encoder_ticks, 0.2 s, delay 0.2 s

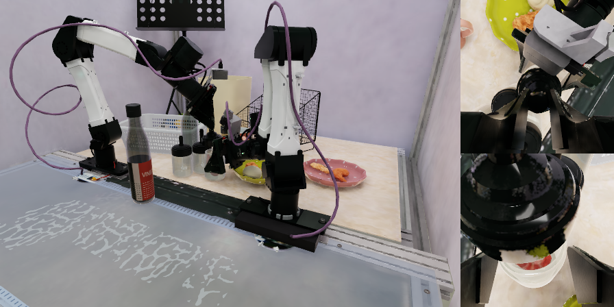R joints 41 94 5 70 -44 -14, 135 -34 50, 4 97 -24, 100 -4 -2, 76. L joints -73 75 57 -24 -10 -8, 131 -29 178, 38 -65 -66, -86 -51 -1, 20. Camera -565 -474 383, 82 45 -34, 48 -87 0
2518,3121,2102,2849,1545,1888,76,1216,2901,2693,1776,1929,1954,20

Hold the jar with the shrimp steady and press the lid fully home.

2518,3121,2102,2849,1545,1888,24,1216,2901,2693,1776,1929,1954,0
